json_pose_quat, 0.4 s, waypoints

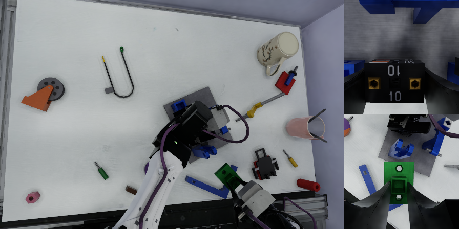R 177 -83 210, 64 37 -68, 67 -70 25, 22. L 346 -29 46, 29 -65 -70, -91 -41 1, 68. Camera 297 199 700, 12 -23 -97, -2 -97 23
{"right": {"position": [0.177, -0.083, 0.210], "rotation": [0.037, -0.832, -0.383, -0.400], "gripper": 0.022}, "left": {"position": [0.346, -0.029, 0.046], "rotation": [0.215, 0.775, -0.499, 0.322], "gripper": 0.068}}

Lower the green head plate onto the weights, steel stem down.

{"right": {"rotation": [0.037, -0.832, -0.382, -0.400], "gripper": 0.000}, "left": {"position": [0.347, -0.028, 0.053], "rotation": [0.217, 0.771, -0.498, 0.332], "gripper": 0.028}}
